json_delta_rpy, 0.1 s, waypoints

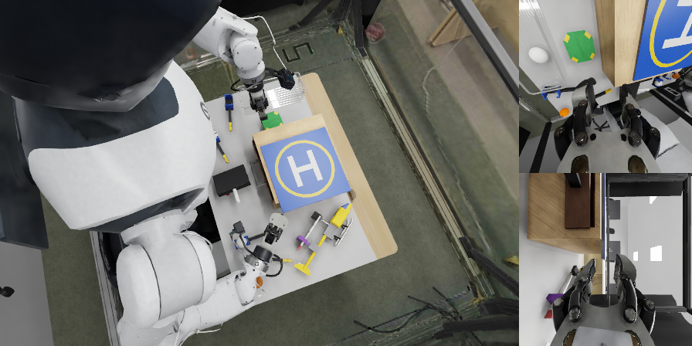R 243 -174 138, 72 70 0, 0 -1 100, 34. L 298 170 190, 9 -33 -94, -9 -94 33, 41. Camera 145 -257 1072, 8 25 -96, 95 -32 0

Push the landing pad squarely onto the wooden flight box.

{"right": {"position": {"x": 4.6, "y": -24.9, "z": 57.8}, "rotation": {"roll": -12.2, "pitch": 6.4, "yaw": 7.3}, "grip": 0.29}, "left": {"position": {"x": 0.3, "y": -1.0, "z": -0.1}, "grip": 0.33}}
